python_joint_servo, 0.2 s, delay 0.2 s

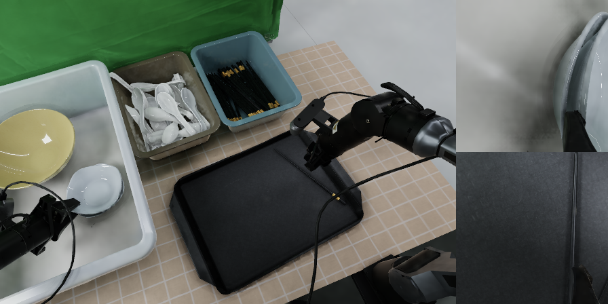R joints 2 84 -51 7 49 -24, 292 -251 106, 23 10 -97, 44 -90 1, 28. L joints 25 106 -48 -74 47 47, 376 302 62, 53 -51 -68, 37 -58 73, 27. Camera 85 38 676, 44 -16 -89, -35 -94 0
right.servo_j([0.040, 1.465, -0.897, 0.127, 0.851, -0.421])
right.gripper.move(0.028)
left.servo_j([0.443, 1.856, -0.844, -1.299, 0.816, 0.823])
left.gripper.move(0.027)

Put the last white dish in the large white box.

right.servo_j([0.025, 1.486, -0.766, 0.150, 0.707, -0.467])
left.servo_j([0.504, 1.835, -0.828, -1.256, 0.855, 0.830])
